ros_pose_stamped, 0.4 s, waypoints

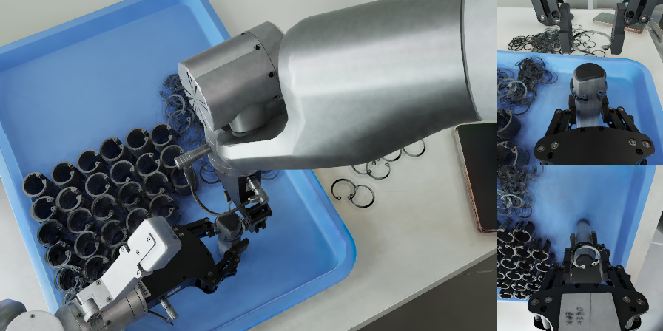R 394 -11 150, 0 -1 -100, -97 -24 0, 33. L 389 7 67, 34 -91 -24, -94 -35 0, 28. Camera 134 57 801, 42 -12 -90, -28 -96 0
right_pose: {position: {x: 0.3936, y: -0.0108, z: 0.1503}, orientation: {x: 0.787, y: -0.617, z: 0.003, w: 0.005}}
right_gripper: {position: 0.0334}
left_pose: {position: {x: 0.3892, y: 0.0074, z: 0.0672}, orientation: {x: 0.647, y: -0.450, z: 0.506, w: 0.350}}
left_gripper: {position: 0.0283}

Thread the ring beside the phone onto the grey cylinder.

right_pose: {position: {x: 0.3902, y: 0.0071, z: 0.1415}, orientation: {x: 0.790, y: -0.613, z: 0.003, w: 0.003}}
right_gripper: {position: 0.0198}
left_pose: {position: {x: 0.3896, y: 0.0077, z: 0.0672}, orientation: {x: 0.647, y: -0.450, z: 0.505, w: 0.352}}
left_gripper: {position: 0.0000}
